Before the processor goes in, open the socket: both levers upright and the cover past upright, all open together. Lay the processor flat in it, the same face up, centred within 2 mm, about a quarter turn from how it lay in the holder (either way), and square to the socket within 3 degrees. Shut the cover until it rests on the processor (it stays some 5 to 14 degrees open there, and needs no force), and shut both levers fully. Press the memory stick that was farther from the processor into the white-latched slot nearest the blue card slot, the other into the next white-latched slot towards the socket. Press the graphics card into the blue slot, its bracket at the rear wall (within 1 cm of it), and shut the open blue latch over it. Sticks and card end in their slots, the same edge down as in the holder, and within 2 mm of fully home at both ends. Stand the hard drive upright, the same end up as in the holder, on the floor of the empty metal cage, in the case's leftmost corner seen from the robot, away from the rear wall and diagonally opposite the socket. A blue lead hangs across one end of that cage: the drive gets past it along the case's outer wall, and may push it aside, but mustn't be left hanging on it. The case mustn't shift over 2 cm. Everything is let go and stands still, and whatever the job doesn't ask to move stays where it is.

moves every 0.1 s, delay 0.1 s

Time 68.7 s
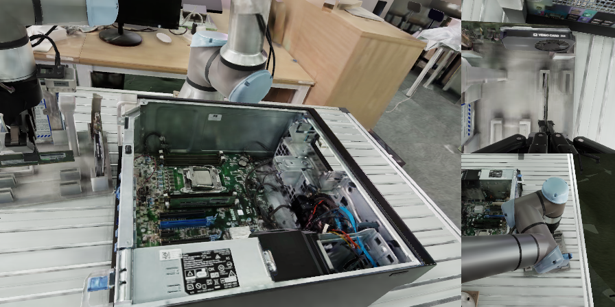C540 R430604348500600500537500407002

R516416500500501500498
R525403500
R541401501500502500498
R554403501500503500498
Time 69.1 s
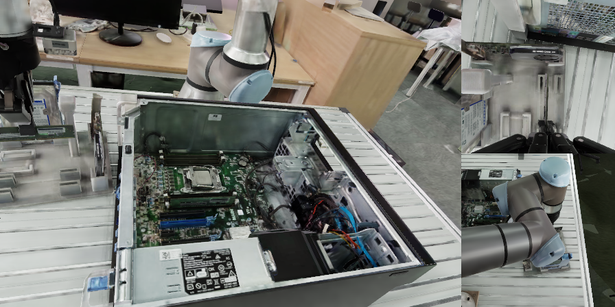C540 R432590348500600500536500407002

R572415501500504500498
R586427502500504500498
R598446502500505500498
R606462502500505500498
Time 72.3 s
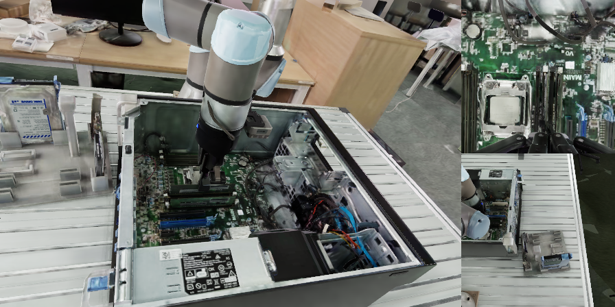C540 R510608349500600500524500403002

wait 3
R500500500
R500501500
R500503500
R500504500
R500504500
R500504500
R500504500
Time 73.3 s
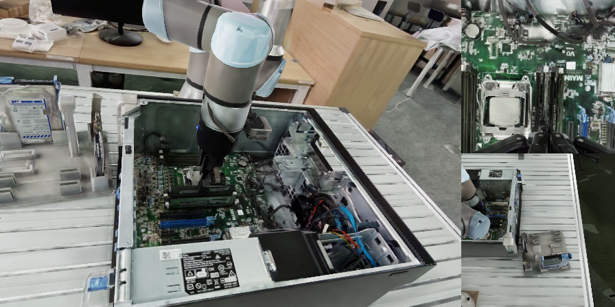C540 R510609349500600500524500403002

R500504500
R500504500
R500504500
R500505500
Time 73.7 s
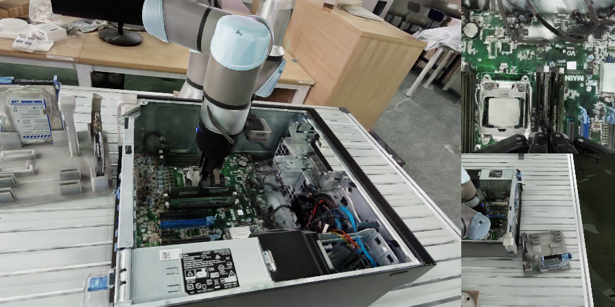C540 R510610349500600500524500403002

R500505500
R500505500
R500505500
R500505500
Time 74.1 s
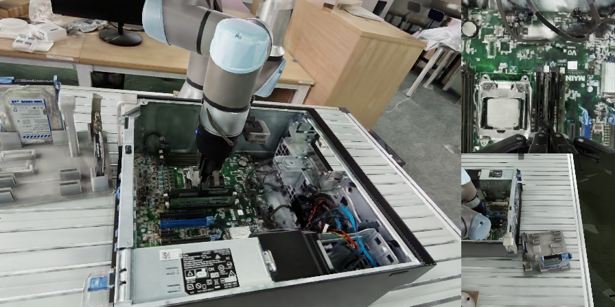C540 R510611349500600500524500403002

R500504500
R500504500
R500503500
R500502500
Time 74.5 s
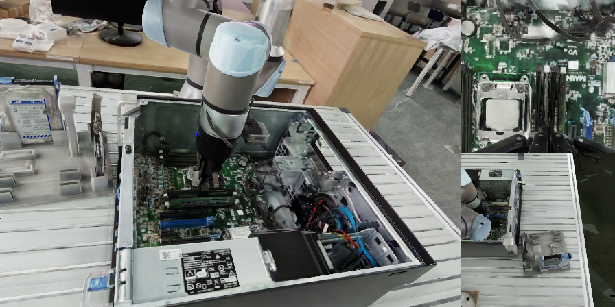C540 R510612349500600500524500403002

hold
hold
hold
R500501500500500500514
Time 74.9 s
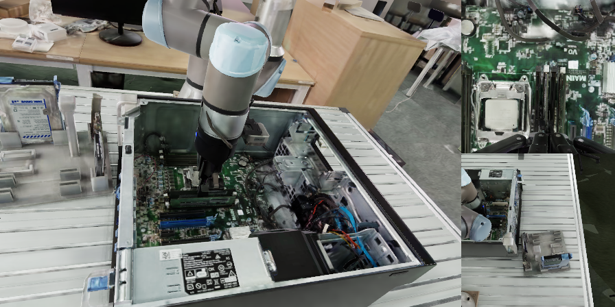C540 R510612349500600500524500403001

R500501500500500500507
R500501500500500500507
R500501500501500500507
hold
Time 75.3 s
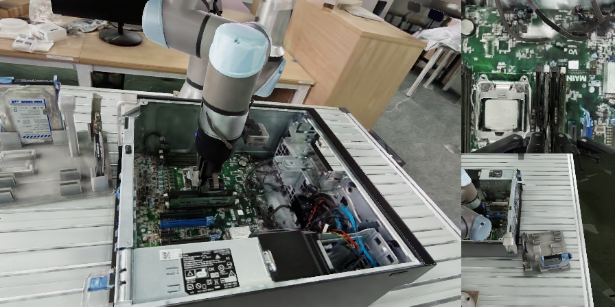C540 R510612349500600500524500403009

hold
hold
hold
hold
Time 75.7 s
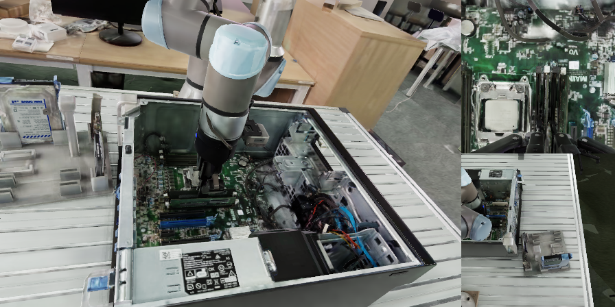C540 R510613349500600500524500403008

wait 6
R500491500
R500482500
R498457501
R496435501
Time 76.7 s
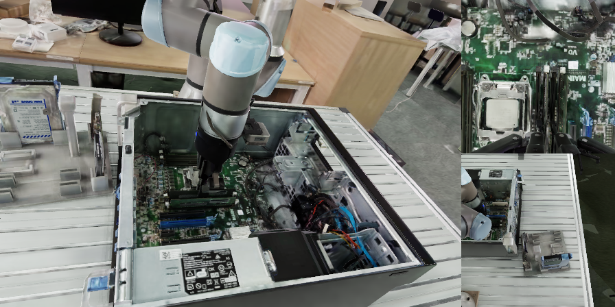C540 R510611349500600501524501403008

R487415504
R478402507499499500500
R461401513499498500536
R446404518499498500536
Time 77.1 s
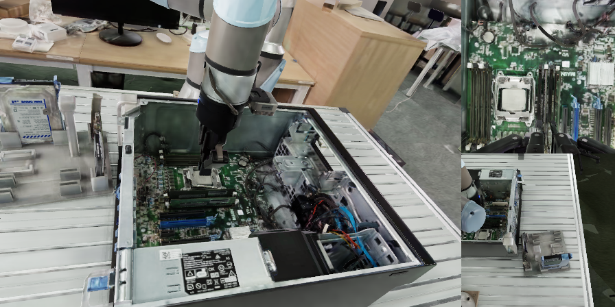C540 R508593349500600500524501403008

R429418523500497500536
R415432528500496500536
R404452531500496500527
R396468533500496500512
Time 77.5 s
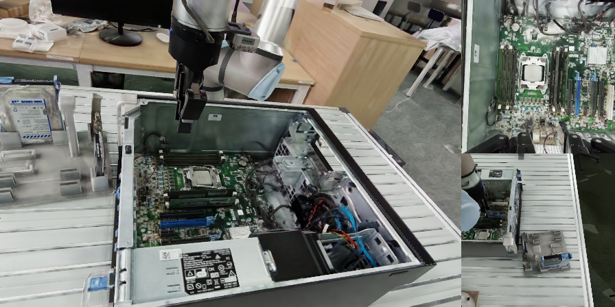C540 R492573354500600500526500404037

R392483535500496500500
R390494535500495500500
R390502535500495500500
R390508535500495500500
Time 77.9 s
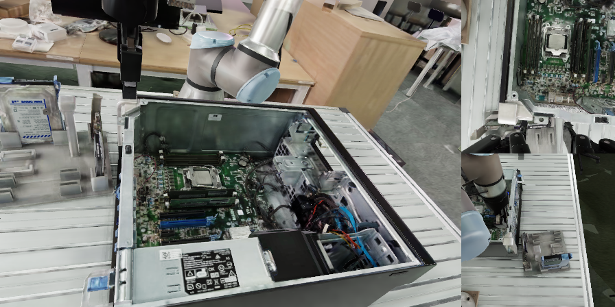C540 R467567362500600500530500405043

R392511534500495500500
R394512534500496500500
R398514532500496500500
R402515531500496500500
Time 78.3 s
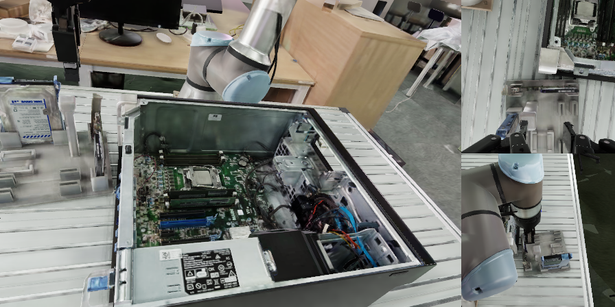C540 R444569369500600500533500406043

R419515526500497500500
R434516521
R456512515
R473508509
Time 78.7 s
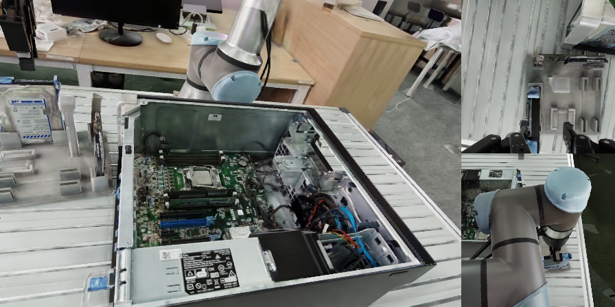C540 R421573376500600500536500407043

R486504505
R493502502
R496501501
R498500501
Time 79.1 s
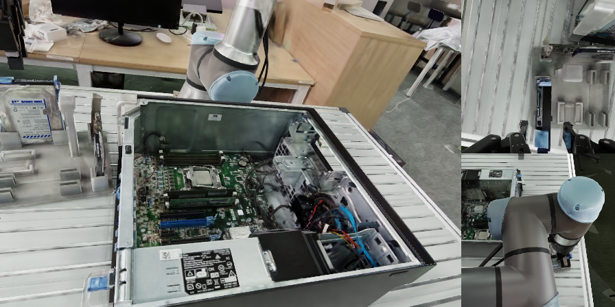C540 R416574378500600500536500407043

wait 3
R499506500
R500512500
R500526500
R501540500500499499500
R501541500
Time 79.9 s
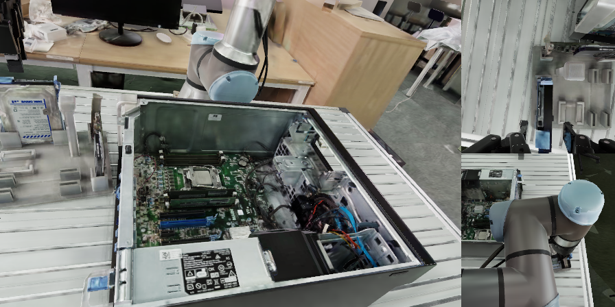C540 R415577378500600500536500407043

R501539500
R501530500
R501522500
R501514500
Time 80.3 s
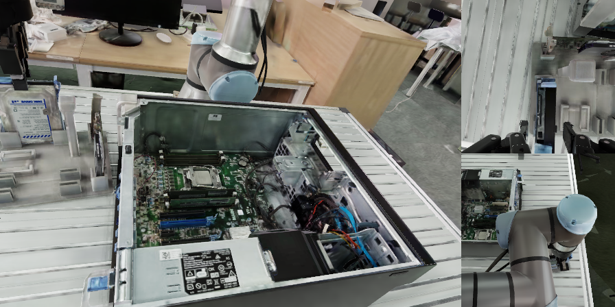C540 R416585378500600500537500407043

R501509501
R501505501500500500460
R501503501500500500460
R501502500500500500460
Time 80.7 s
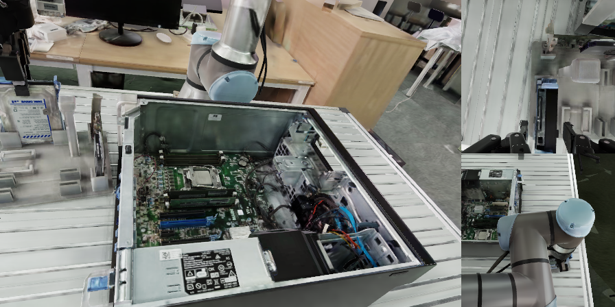C540 R416588378500600500537500407043

hold
R501501500500500500465
R501501500500500500477
R501501500500500500477
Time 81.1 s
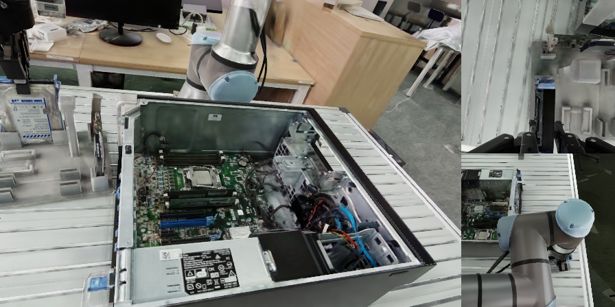C540 R416588378500600500537500407023

R501501500500500500477
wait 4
R501496500
R501492500
R501480500
R500468500
R500465500
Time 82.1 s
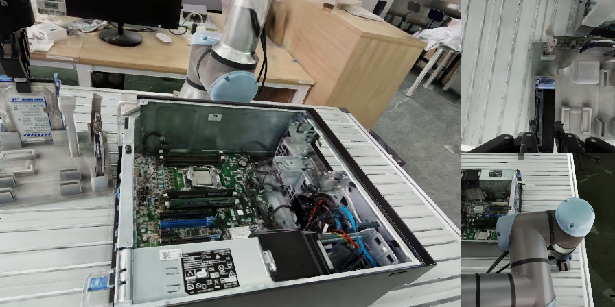C540 R416587378500600500537500407023

R500466500
R500475500
R500484500
R500491500
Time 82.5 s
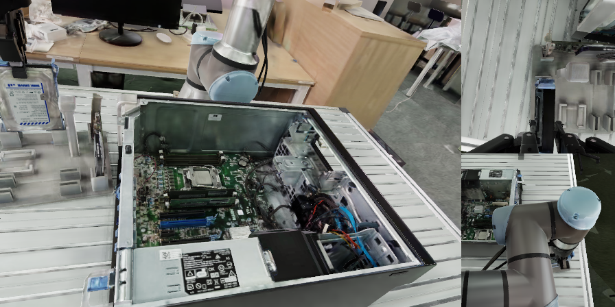C540 R416580378500600500537500407023

R500495500
R500497500
R500498500
hold
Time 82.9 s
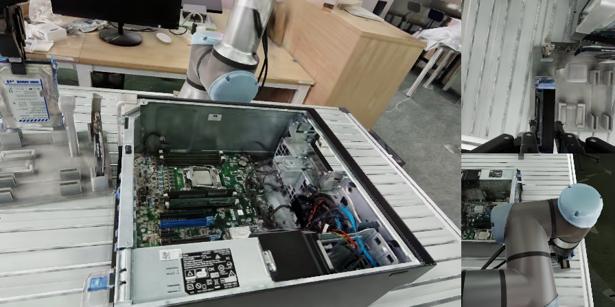C540 R416578378500600500537500407023

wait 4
R500491500
R500482500
R500458500
R500437500
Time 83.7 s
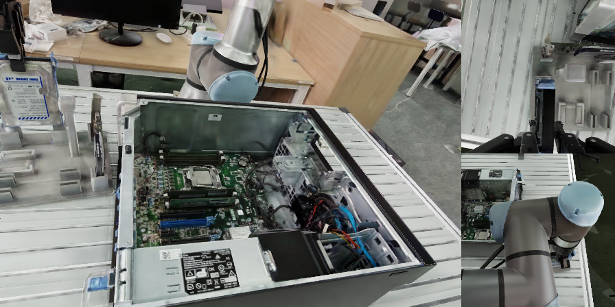C540 R416577378500600500537500407023

R500418500
R501406500
R507401497
R512400495
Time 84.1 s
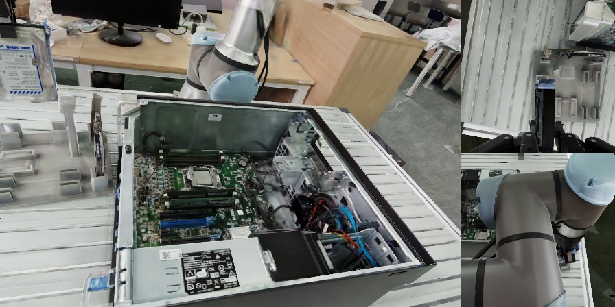C540 R415558378500600500537500407023

R530414486
R545428479500501501490
R565452470
R579471464500502501490
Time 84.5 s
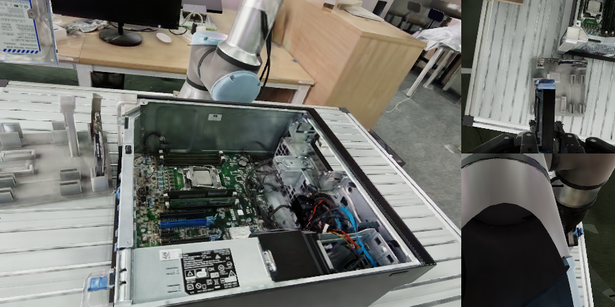C540 R421537375500600500537500407023

R588486459500503501490
R594495457499503501490
R597502456499503501490
R598505456499503501490
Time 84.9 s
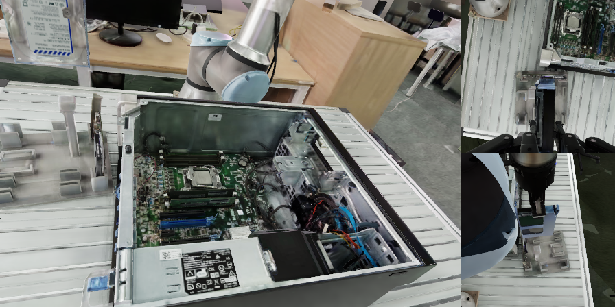C540 R441531365499600500535500406023

R599506455500503502490
R599506455500503502490
R599506455500502502490
R599506455500502502490
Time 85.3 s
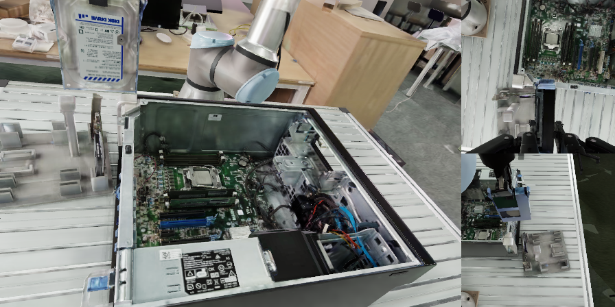C540 R464532354497600499533500406023

R599507454500502501490
R599506454499503501490
R599506454499503501490
R599506454499503501490
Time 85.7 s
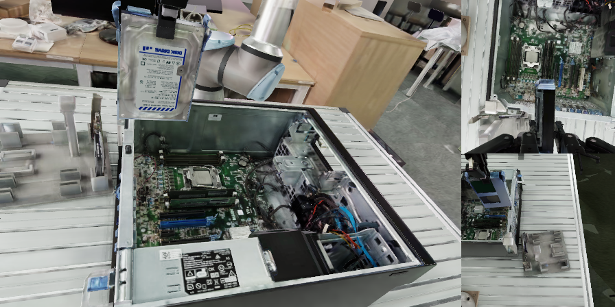C540 R485534344496600499531500405023

R599506454499503502490
R599506454500502502490
R600506454500502502490
R600506454500502502490
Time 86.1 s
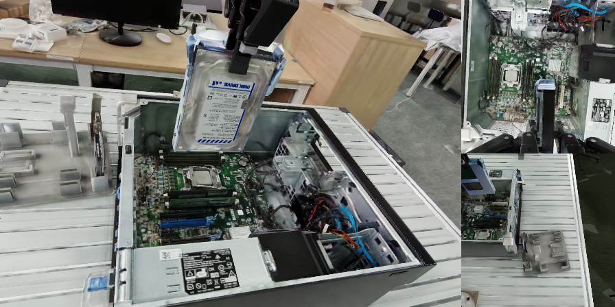C540 R511535332495600499529500404023

R600507454500503502490
R600507454499503501490
R600507454499503501490
R600507454499503501490
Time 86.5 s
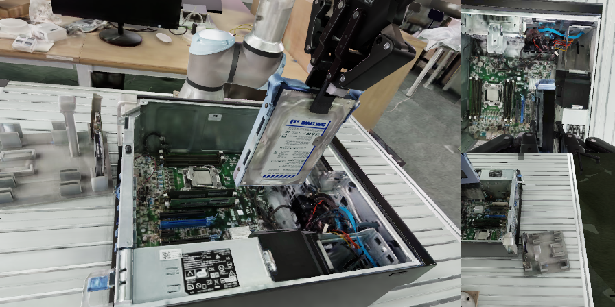C540 R531536322493600499527500404023

R597508455
R595510457500502502490
R578513465
R562516472
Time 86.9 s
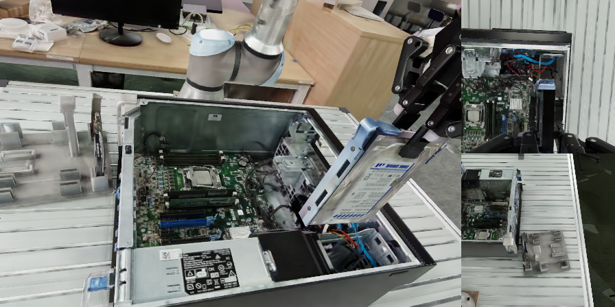C540 R557537309493600498525500403023

R541514482
R525510489
R513507495
R507504497
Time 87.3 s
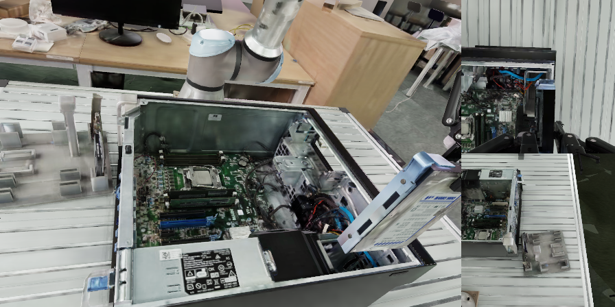C540 R569540304492600498524500403023

R503503499
R502502499
R501502500
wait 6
R501508500
R502515500
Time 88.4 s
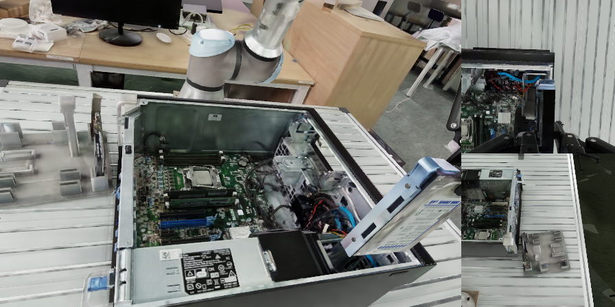C540 R570541303491600498524500403023

R503522500
R503527500
R504525500
R505522501
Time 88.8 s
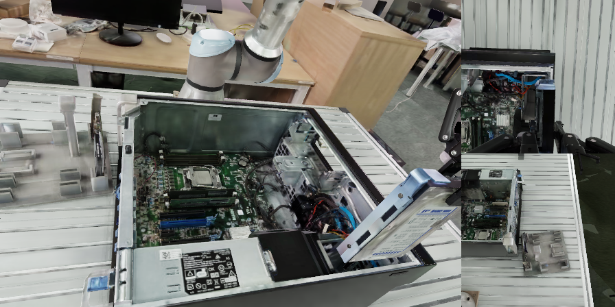C540 R571545303491600498524500403023

R505519501
R505516501500501499490
R502516500500501498490
R500517500501501497490
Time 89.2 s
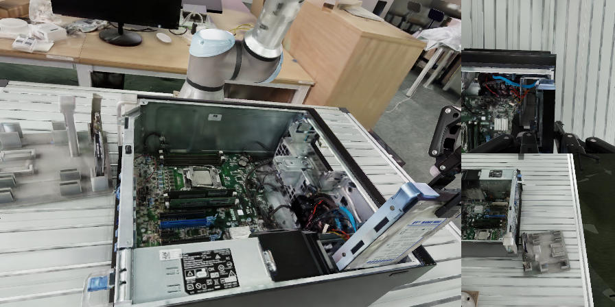C540 R572551304491600498524500403023

R496518499501500496490
R494519498501500494490
R492520498501500494490
R491519497501500493490
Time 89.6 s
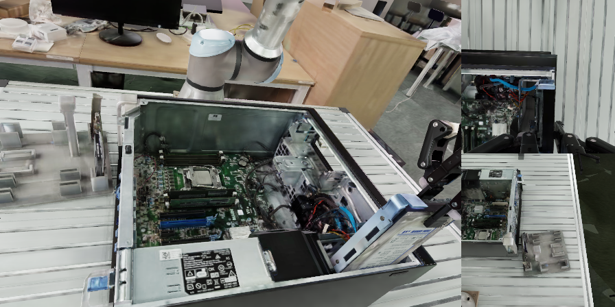C540 R572555304494600499524501403023

R492523498501500495490
R493527499500500496490
R495534502499500497490
R496539505497500498490
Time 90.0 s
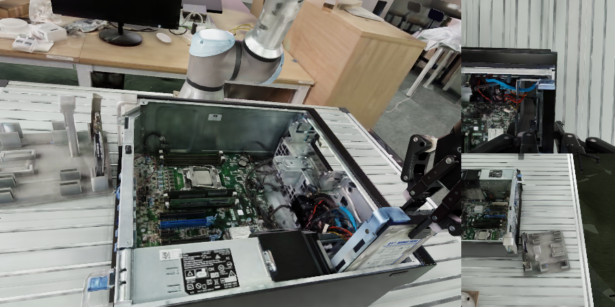C540 R570561303499600500524500403023

R497543507495500498490
R497545508494500498490
R498544507494500498490
R498542506495500498490
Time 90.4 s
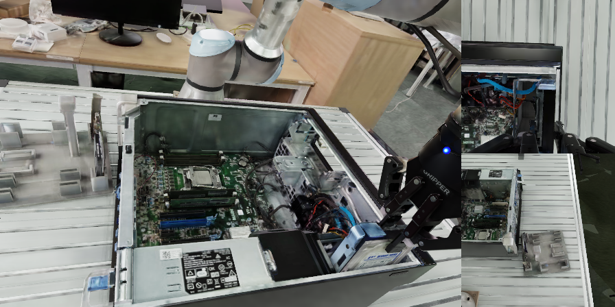C540 R569571304500600496523496403023

R498539505497500499490
R499537503
R499531502
R499526502
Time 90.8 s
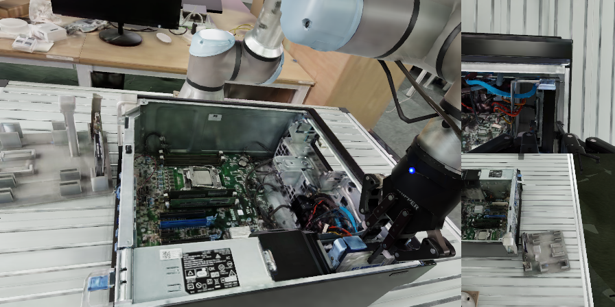C540 R569581305502600493523492403023

R499518502
R499511501
R499507501
R499504501
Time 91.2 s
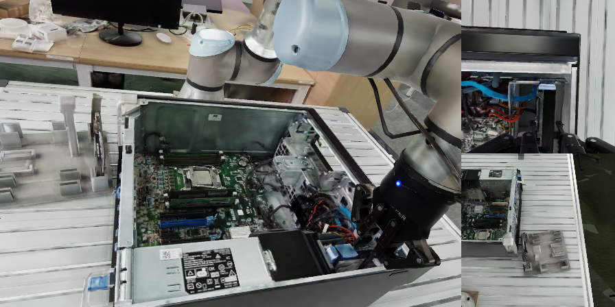C540 R569586305502600492523492403023

R499503501
R499502501
R499502501
R499502502
R499502502
R499502502
R499502502
R499502502
R499502502
R499502502
R499502502501499500514
R499502502501499500506
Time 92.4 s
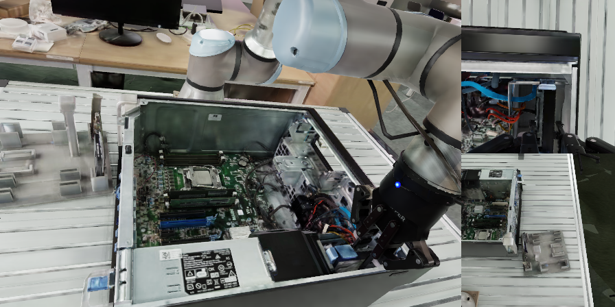C540 R569586305502600492523492403023

R499502502501499500506
R499502502501500500506
R499502502501500500506
hold
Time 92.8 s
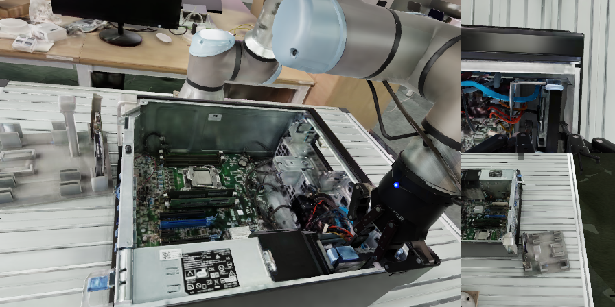C540 R569586305502600493524493403031

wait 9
R500492500
R500484501
R499469501
R498455501
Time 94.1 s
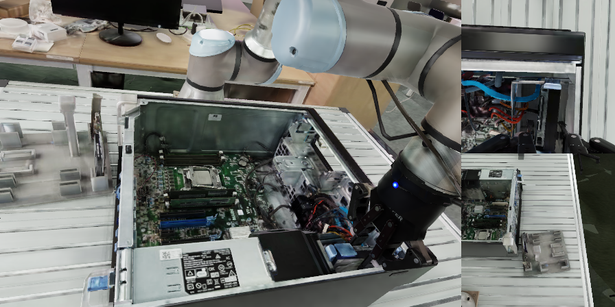C540 R568586306502600494524494403029

R485449507500505499521
R472449513501510499521
R450458523503518498521
R431468531504524497521
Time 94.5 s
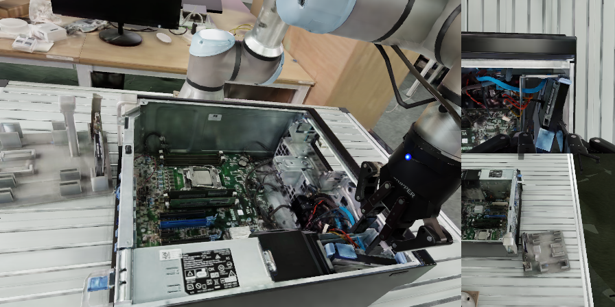C540 R565575307502600495520494402033

R416479538506529496512
R407487543507532496500
R402492546507534496500
R400494547507534496500
